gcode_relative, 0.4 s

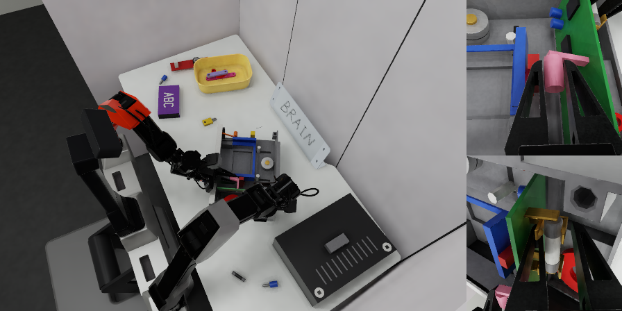R 383 -206 115, 27 48 -83, -43 -71 -56, 19. L 326 -112 137, 79 -48 -38, -52 -86 -1, 14. Camera 107 -571 1157, 23 45 -86, 90 -45 0

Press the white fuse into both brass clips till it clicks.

T1 G91 G1 X0.5 Y-0.3 Z1.3 A0.3 B-0.5 C0.0 S18.7
T2 G91 G1 X0.0 Y0.0 Z0.0 A0.0 B0.0 C0.0 S0.2
